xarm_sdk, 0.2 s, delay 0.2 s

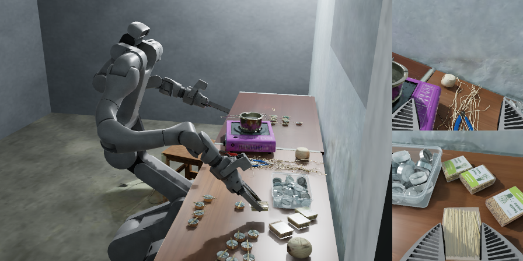R 417 -329 61, 66 12 -74, 18 -98 0, 52. L 220 258 245, 94 0 -34, 12 -94 32, 119. Base. Camera 456 -1729 866, -19 92 -34, 98 20 0
right.set_servo_cartesian([417.5, -329.0, 61.1, -180.0, -42.3, 10.6])
right.set_gripper_position(372)
left.set_servo_cartesian([220.3, 257.5, 244.9, 136.7, -61.8, 47.0])
left.set_gripper_position(840)
base.move(0.0, 0.0, 0.0)

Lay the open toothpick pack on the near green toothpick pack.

right.set_servo_cartesian([426.7, -342.9, 53.6, -179.5, -41.4, 10.4])
right.set_gripper_position(320)
left.set_servo_cartesian([220.4, 257.5, 244.9, 136.7, -61.8, 47.0])
